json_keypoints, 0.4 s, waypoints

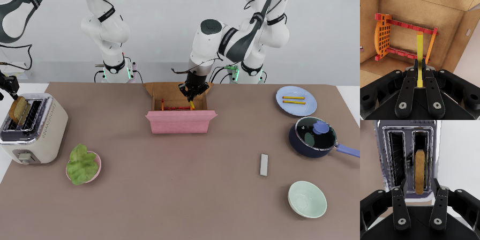R 500 -654 262, 1 -3 -100, 4 -100 3, 48. L 401 23 149, 3 -14 -99, -26 95 -15, 9. Camera 1052 -32 900, -58 1 -81, 0 100 2
{"right": {"points": [499.2, -651.3, 381.9, 498.8, -620.3, 261.1, 501.8, -688.4, 262.8]}, "left": {"points": [397.2, 40.3, 267.5, 397.1, 36.7, 146.7, 404.7, 9.3, 151.0]}}

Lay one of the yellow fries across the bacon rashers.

{"right": {"points": [499.4, -651.3, 381.7, 498.9, -620.4, 260.9, 501.8, -688.4, 262.6]}, "left": {"points": [400.0, -18.0, 257.9, 400.7, -35.1, 138.7, 402.6, -54.5, 143.2]}}
